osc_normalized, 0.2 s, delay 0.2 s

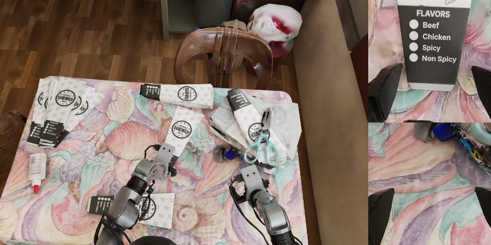R 332 -220 108, 56 25 -79, 40 -92 -1, 81. L 390 50 14, 34 -12 -93, -33 -95 1, 74. Camera 71 -39 1061, 44 3 -90, 8 -100 1

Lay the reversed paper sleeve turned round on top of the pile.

[0.000, 0.000, 0.000, 0.000, 0.000, 0.000, -0.99, 0.002, 0.003, 0.001, -0.001, 0.001, 0.002, -0.03]
